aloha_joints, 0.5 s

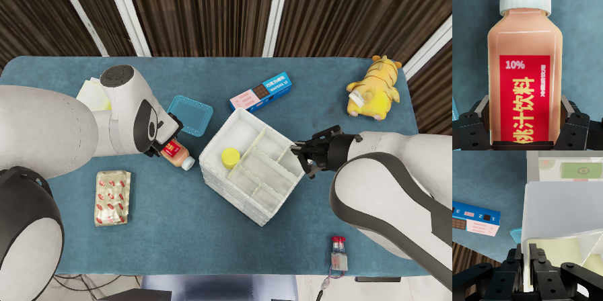R joints 45 -33 -43 -162 27 159 57, 433 -157 242, 36 53 -77, -83 55 0, 5. L joints -4 21 -2 -134 -12 151 86, 500 193 31, -6 -11 -99, -82 57 -1, 54. Camera 192 -17 845, 35 3 -94, 7 -100 -1
[-0.065, 0.364, -0.028, -2.334, -0.215, 2.643, 1.499, 0.64, 0.780, -0.584, -0.754, -2.834, 0.467, 2.781, 0.996, 0.06]

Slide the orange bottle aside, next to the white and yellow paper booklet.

[0.044, 0.441, -0.033, -2.189, -0.080, 2.519, 1.909, 0.17, 0.780, -0.584, -0.754, -2.834, 0.467, 2.781, 0.996, 0.00]
